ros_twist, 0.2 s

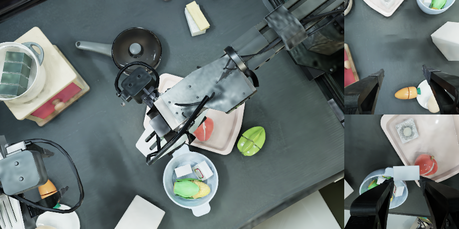R -58 -40 119, -1 -4 -100, 27 -96 4, 36. L -21 193 179, -4 -53 -84, -100 8 0, 59. Camera -113 7 723, 15 -8 -98, -48 -88 0

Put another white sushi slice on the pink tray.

right_twist: {linear: {x: 0.102, y: -0.095, z: -0.008}, angular: {x: -0.13, y: 0.34, z: 0.24}}
right_gripper: {position: 0.000}
left_twist: {linear: {x: 0.000, y: 0.000, z: 0.000}, angular: {x: 0.00, y: 0.00, z: 0.00}}
left_gripper: {position: 0.059}
